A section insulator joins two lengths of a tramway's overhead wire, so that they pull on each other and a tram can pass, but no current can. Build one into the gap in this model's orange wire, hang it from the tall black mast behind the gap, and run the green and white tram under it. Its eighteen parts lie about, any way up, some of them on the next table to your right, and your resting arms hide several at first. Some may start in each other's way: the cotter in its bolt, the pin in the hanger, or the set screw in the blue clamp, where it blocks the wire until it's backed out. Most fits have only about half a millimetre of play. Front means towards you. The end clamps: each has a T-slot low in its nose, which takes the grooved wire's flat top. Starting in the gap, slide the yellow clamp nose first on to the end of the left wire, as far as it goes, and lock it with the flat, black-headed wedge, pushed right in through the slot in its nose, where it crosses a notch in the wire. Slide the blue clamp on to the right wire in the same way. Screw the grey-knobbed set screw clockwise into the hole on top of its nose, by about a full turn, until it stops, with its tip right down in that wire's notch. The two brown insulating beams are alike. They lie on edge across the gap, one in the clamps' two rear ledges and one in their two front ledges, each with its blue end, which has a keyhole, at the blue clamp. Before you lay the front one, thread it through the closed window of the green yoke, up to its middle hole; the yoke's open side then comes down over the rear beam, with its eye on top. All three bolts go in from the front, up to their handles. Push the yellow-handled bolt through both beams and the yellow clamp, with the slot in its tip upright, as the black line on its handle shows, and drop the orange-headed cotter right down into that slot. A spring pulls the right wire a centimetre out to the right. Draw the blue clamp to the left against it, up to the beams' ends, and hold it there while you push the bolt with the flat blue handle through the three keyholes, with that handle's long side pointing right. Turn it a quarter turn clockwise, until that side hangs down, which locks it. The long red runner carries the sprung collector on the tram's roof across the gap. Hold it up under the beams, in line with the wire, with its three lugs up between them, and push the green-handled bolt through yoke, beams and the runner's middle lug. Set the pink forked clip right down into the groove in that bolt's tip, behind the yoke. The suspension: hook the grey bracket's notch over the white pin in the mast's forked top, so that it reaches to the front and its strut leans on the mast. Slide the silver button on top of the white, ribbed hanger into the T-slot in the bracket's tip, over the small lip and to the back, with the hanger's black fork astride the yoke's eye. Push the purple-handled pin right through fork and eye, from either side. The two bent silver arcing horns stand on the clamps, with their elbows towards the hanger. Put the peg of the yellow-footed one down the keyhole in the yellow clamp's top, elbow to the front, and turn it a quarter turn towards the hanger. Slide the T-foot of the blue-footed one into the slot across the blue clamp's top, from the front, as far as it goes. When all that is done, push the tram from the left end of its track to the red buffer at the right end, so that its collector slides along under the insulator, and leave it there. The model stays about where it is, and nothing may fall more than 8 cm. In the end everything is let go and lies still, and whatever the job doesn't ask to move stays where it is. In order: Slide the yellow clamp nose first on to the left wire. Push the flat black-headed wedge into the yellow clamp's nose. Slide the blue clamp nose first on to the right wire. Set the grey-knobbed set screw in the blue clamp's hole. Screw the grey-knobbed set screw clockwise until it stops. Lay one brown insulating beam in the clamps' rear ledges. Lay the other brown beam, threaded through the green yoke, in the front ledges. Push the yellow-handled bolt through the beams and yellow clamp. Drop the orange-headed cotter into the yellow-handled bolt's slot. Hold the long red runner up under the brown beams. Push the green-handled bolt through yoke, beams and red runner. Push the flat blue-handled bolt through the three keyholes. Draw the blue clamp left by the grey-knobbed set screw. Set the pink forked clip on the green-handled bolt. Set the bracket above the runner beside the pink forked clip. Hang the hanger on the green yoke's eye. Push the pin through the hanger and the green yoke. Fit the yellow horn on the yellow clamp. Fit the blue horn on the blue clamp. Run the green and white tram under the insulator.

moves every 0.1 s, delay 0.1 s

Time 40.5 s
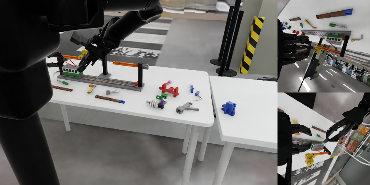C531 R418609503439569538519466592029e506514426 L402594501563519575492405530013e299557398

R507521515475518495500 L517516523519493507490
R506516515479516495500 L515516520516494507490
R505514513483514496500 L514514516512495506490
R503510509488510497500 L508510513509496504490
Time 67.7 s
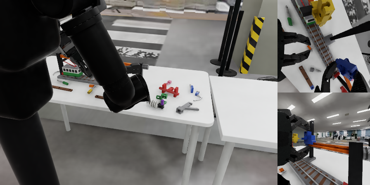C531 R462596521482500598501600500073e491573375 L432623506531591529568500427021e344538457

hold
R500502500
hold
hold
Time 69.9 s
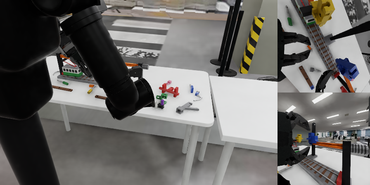C531 R463597511481500598501600500077e495572365 L432623506531591529568500427021e341539456

R499501490504495489460 L483491499505498497500
R496504485506490483464 L471486497508496493500
R494506482507487478478 L464481494511495491500
R496508481508484473492 L454476492514494489500
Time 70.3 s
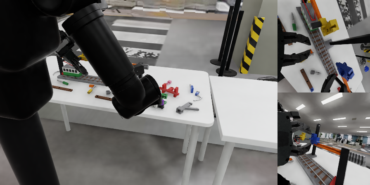C531 R463597505469498595524597510039e502568364 L420617508535584542573504432021e325539449

R495507481509481471500 L452472489515495487500
R497508482508480472500 L448473487515494487500
R496508483507479472500 L448472487515494487500
R496509485507477472500 L447474487514494488500
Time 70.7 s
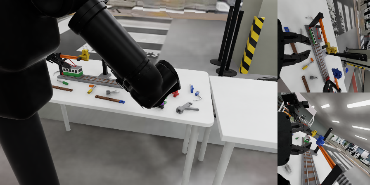C531 R460600497443505582555577533037e513560367 L398604507544562565580505441021e297534432

R497508486507476473500 L446475488514493488500
R499509487506476474500 L449477489513493488500
R499509487505476474500 L451482489512494490500
R499510489505475474500 L460487491510495492500
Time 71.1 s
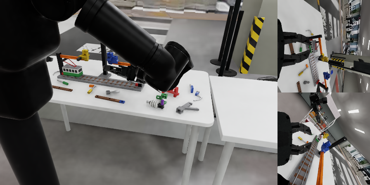C531 R459605490423526558562549561037e521551375 L376591505546537581586503450021e283523417

R499509490505475474500 L465492492507495493500
R500510492504475475500 L475495494505497495500
R499510492504474475500 L482498496503498497500
R499510495503474475500 L491500498
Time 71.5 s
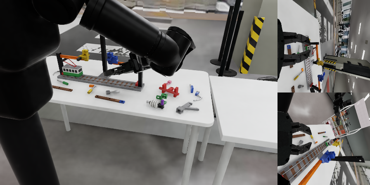C531 R459610484421554530547523585037e523544386 L366587503544526586589500454021e280519413

R498510496503474475500 L497502498
R499510499504475475500e489493532 L500502499
R499512498503475475500
R498511499503474475500
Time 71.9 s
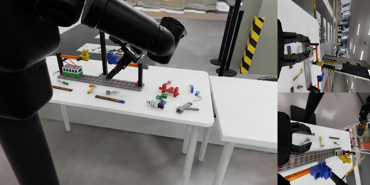C531 R459616482440580505518507598037e519540399 L365587503544526586589500455021e280519412

R499512500504474475500
R500513502505475477500
R501513502505475478500
R502512502505479481500
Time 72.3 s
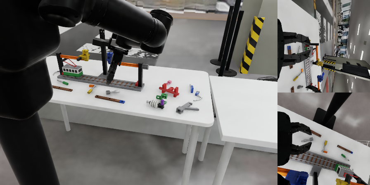C531 R460621483472596495481500598037e514537409 L365587503544526586589500455021e280519412

R501510503504483484500
R501508502503488489500
R500505503503491493500
R502503502501495496500
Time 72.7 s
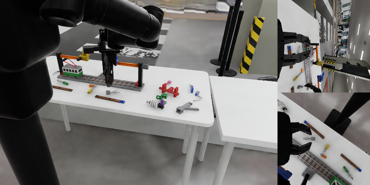C531 R460625484489599496463500593037e510536415 L365587503544526586589500455021e280519412

hold
hold
hold
hold
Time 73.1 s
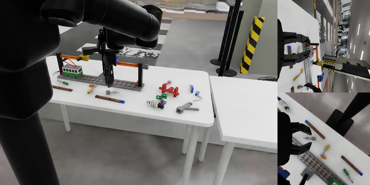C531 R460625484490599496461500592037e509536415 L365587503544526586589500455021e280519412

R500508500
R499517500501501500500
R498521498
R498521497
R498518499
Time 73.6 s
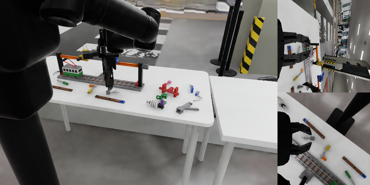C531 R460632484490599497462499593037e507538415 L365587503544526586589500455021e280519412

R499516498
R500509499500500500463
R500504499500500500463
R499501500500500500472
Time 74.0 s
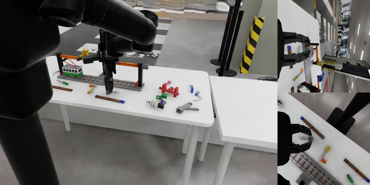C531 R460635483491599497462500593021e506540415 L365587503544526586589500455021e280519412

R499501500500500500479
R500501500500500500479
R500501500500500500479
R500493500
R500486500
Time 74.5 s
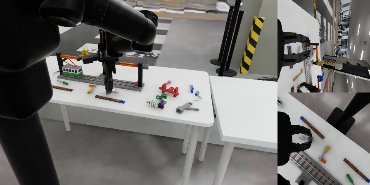C531 R459635483491599496462500593021e506539415 L365587503544526586589500455021e280519412

R500478501
R500474502
R499478502
R499483502
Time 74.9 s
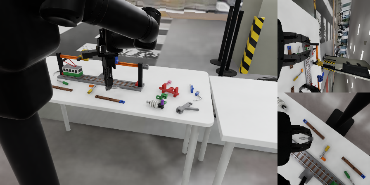C531 R459627483491600496462500593021e508537415 L365587503544526586589500455021e280519412

R499490501
R500495501
R500498500
hold
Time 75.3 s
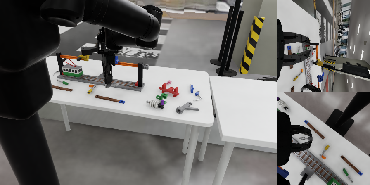C531 R459625483491599496462500592022e510536414 L365587503544526586589500455021e281520413

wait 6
R501492502501503503490 L510504501498501502500
R501483504503505506490 L520508502497502503500
R502474508506508509490 L537508506495505504500
R500468508506511512490 L547513508493506505500
R501463511508513515490 L559512510492507506500
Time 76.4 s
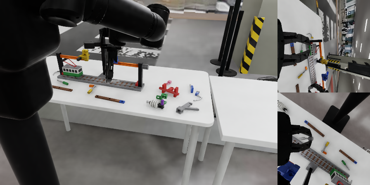C531 R460615486478597504474490596022e516534409 L377595503546538580586502449021e284526417

R502461513509514516490 L563516510491508507500
R503463512509515516490 L566513512492508507500
R502465512509516516490 L563516514491507508500
R503467511509515516490 L564517514491508507500
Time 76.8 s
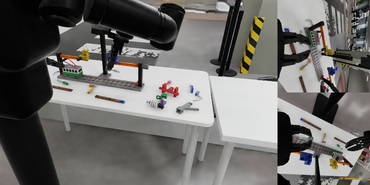C531 R461599491459588524500474597022e524532399 L404606505549556566579502439021e299540429

R503469511509515516490 L562517516491507508500
R504472511508515516490 L558518514491507508500
R503474511508515517490 L556517513492507507500
R504477511509516517490e505509474 L544517512493505507500
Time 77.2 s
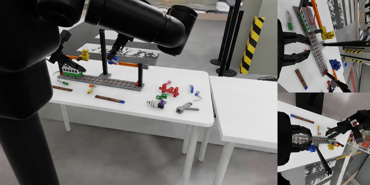C531 R462586497447572545529466589022e528533388 L430614508549570552572501430021e321547443

R504479510509515516490e503510475 L537514510494504506500
R503483510508515516490 L524510509496502504500
R505484511508515516490 L517506507497501503500
R504488510508515516490 L506503505
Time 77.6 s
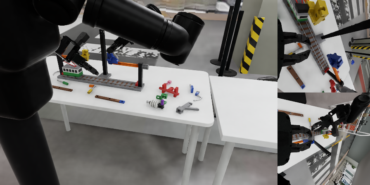C531 R463577502444551566557465575022e529536379 L442620510547577544569500427021e337547450

R505490510508515516490 L502499504
R503493509508515517490 L499499503
R503494510508515517490 L500499502
R504499509507515517490 L500498502
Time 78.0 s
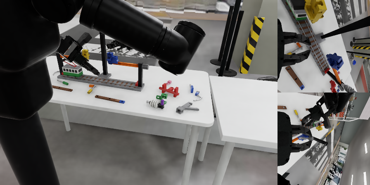C531 R465572507452528583579473555022e527542373 L442620511546577543569500427021e340547451

R505500510508516517490 L500498501
R504503509507515516490
R503505509507514515490
R504506508506512512490
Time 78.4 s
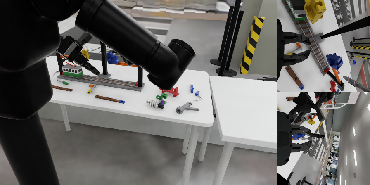C531 R467570512467507594593488534022e520552371 L442619511546577544569500427021e340547451

R503509506504509511490
R502508504503507508490
R502508503502505505490
R501505501501502502490
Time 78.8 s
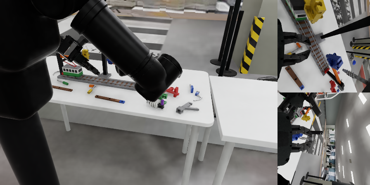C531 R468572514476499597597498524022e513560370 L442619511546577544569500427021e340547451

R501504500
R500502499
R499502499
hold
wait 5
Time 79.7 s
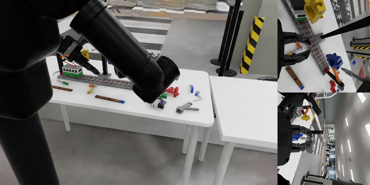C531 R468573514477499597597498523021e512561370 L442619511546577544569500427021e340547451

R500503500
R500506501499500500490
R499508500
R498507500498500500490
R498506500
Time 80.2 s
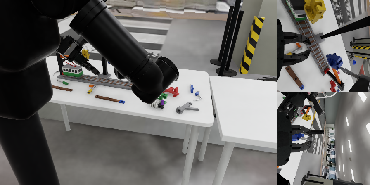C531 R468576514477500597597498523021e512561370 L442619511546577544569500427021e340547451

R499505500
R500505501
R500505500
R500504500
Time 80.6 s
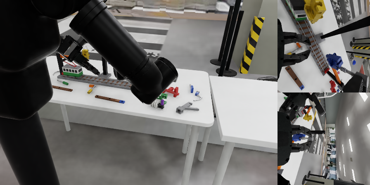C531 R468578514478501597597498522021e511562370 L442619511546577544569500427021e340547451

R499504500
R499505500
R499505500
R500505500
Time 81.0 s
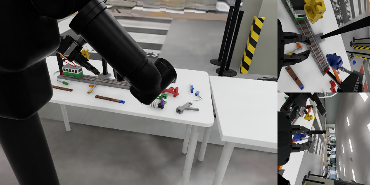C531 R468579514478501597597498522021e510562371 L442619511546577544569500427021e340547451

R500505499
R499503499
R499502500
hold
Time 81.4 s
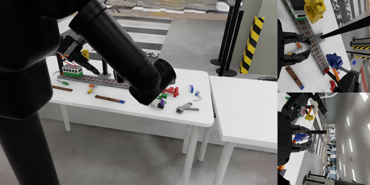C531 R468580514478501597597498522021e510563370 L442619511546577544569500427021e340547451

hold
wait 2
R500500500501500500490
R500501500502500500490
R500503499
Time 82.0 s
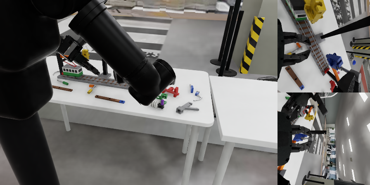C531 R468580514477499597597498523021e509563371 L442619511546577544569500427021e340547451

R500504499502500501490
R500503499
R501504499502500501490
R501503499
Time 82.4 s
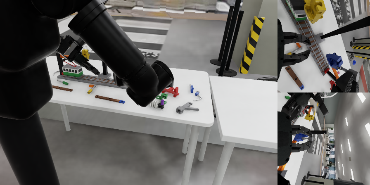C531 R468581514477497597597499523021e508564371 L442619511546577544569500427021e340547451

R501505499
R500503500
hold
hold
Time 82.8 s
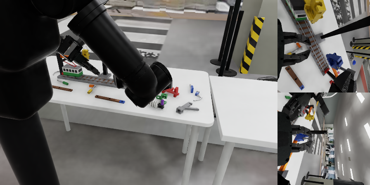C531 R468583514477497597597499523021e507565371 L442619511546577544569500427021e340547451

hold
hold
hold
hold
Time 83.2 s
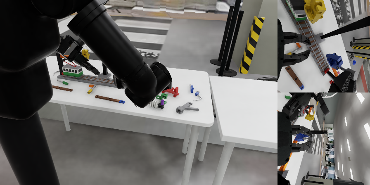C531 R468583514477496597597499523021e507565371 L442619511546577544569500427021e340547451

hold
R500500500500500500514 L504492502503503496479
R500500500500500500512 L508483504505506493479
R500500500500500500510 L513474504507510489486
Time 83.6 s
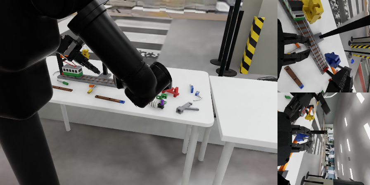C531 R468583514477496597597499523028e507565370 L444616512552573545565499424002e337546451

R500500500500500500505 L518467504509513487500
R502500491 L516467505509511487500
R503500483501500499500 L515470504509510488500
R503495481504500492500 L511479502506508491500
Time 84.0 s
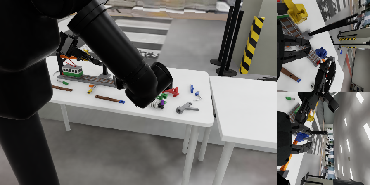C531 R468582510477495597597498523032e508564369 L451601515572555543551500414000e331545450

R501489482507500486500 L507487501503506494500
R499483484512500479500 L503495501502503497500
R497482485515500473500
R498483487517500472500 L499502499
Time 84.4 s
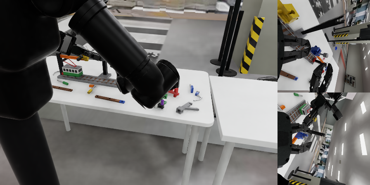C531 R468576504474487596591464520032e512561365 L453598515577549540547500412000e330544450

R499483489519500472500 L500502499
R500485491520501472500 L500502499
R501485493521502472500
R501486494523501473500
